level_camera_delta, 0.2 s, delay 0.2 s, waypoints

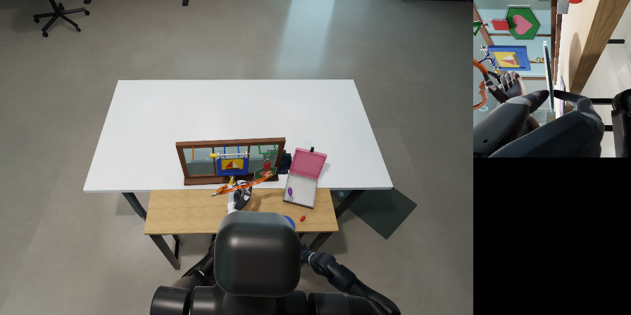R 227 1171 397, -60 0 80, 1 100 1, 3, tips 1 96 165, 2 126 177, -12 97 120, -32 101 120, -51 103 118. L 65 971 523, 77 -57 27, -42 -15 89, 12, tips -13 113 154, -13 153 160, 5 116 106, 20 117 104, 41 119 104. Camera 1200, 1 83 56, 100 -1 0

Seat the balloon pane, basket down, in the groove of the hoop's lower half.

R507451499516486482497i500500500 L500500500500500500488t500499500i500500500m500500500
